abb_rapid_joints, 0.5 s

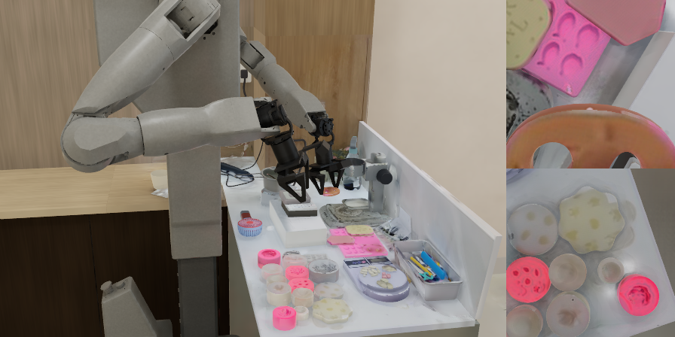R joints 49 -28 -20 141 -85 -54 -59, 255 -381 346, 39 -14 -91, -34 -94 0, 89. L joints 48 40 -92 -97 58 54 -6, 452 57 166, 12 -19 -97, -88 -48 -1, 69. Torso joints -54. Base. Camera -89 -1742 918, 15 93 -34, 99 -16 0
T_ROB_R: MoveAbsJ [49.2,-27.8,-19.9,141.2,-84.7,-54.4,-59.3], vmax, fine, tool0;
T_ROB_R: g_MoveTo 88.9;
T_ROB_L: MoveAbsJ [48.1,40.3,-92.0,-96.7,57.7,53.8,-5.9], vmax, fine, tool0;
T_ROB_L: g_MoveTo 69.3;
Set_torso [-54.0];
Set_base [0.0,0.0,0.0];

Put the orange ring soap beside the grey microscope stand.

T_ROB_L: MoveAbsJ [49.1,47.5,-93.5,-100.9,61.3,51.6,-8.1], vmax, fine, tool0;
T_ROB_L: g_MoveTo 63.3;
